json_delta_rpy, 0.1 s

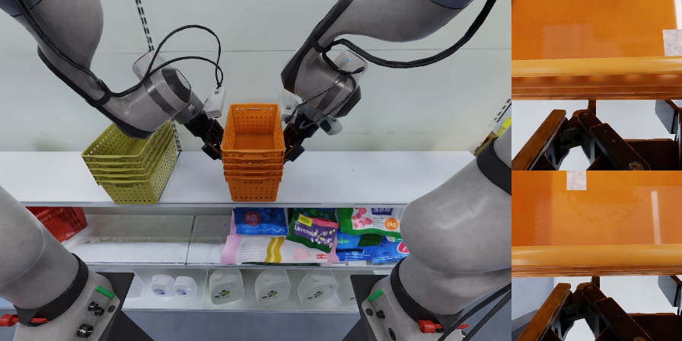R 409 -112 130, 0 48 -88, 100 0 0, 62. L 408 59 140, 3 -51 -86, -100 -3 -2, 62. Camera -205 -51 628, 74 2 -67, 2 -100 -2

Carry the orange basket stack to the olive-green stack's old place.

{"right": {"position": {"x": -2.0, "y": -4.3, "z": 6.3}, "rotation": {"roll": 0.1, "pitch": 0.3, "yaw": 0.1}, "grip": 0.70}, "left": {"position": {"x": -0.6, "y": -4.5, "z": 3.2}, "rotation": {"roll": 0.3, "pitch": 0.1, "yaw": 0.1}}}
